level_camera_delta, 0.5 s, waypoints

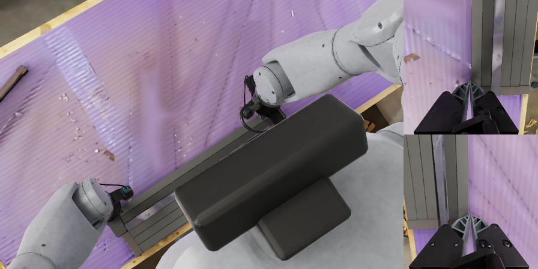R 143 1131 288, -8 100 -4, -56 -1 83, 0. L -210 1132 49, 7 100 6, 56 1 -83, 0. Camera 1147, 0 98 20, 100 0 0

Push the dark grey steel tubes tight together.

R504501500499500499500 L501500499500500500500
